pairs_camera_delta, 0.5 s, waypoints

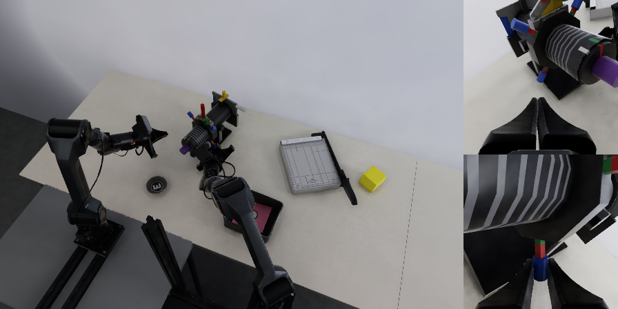R -62 -27 1378, 0 -57 82, 81 -47 -33, 14. L -256 -75 1320, 75 -18 63, 41 88 -24, 0. Camera 1154, 0 -58 -82

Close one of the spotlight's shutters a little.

R: position x=-1 y=-2 z=-1 rotation rx=+0.4 ry=-0.1 rz=-0.2 grip=+16 | L: position x=+0 y=+0 z=+0 rotation rx=+0.1 ry=-0.1 rz=+0.1 grip=+60
